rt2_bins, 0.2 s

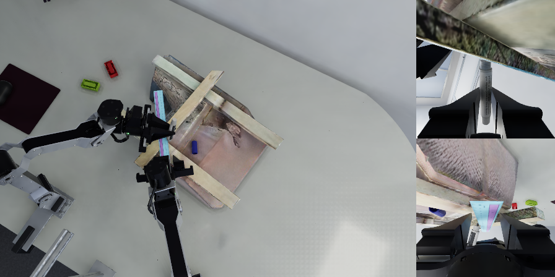R 293 -13 193, 58 45 -68, -62 79 -1, 47. L 370 6 242, 44 -88 -19, 83 48 -30, 15. Camera 119 -276 1290, 26 16 -95, 50 -86 -1

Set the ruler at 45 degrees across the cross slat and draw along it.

0 123 123 135 127 129 128 115 132 124 124 148 141 141 255
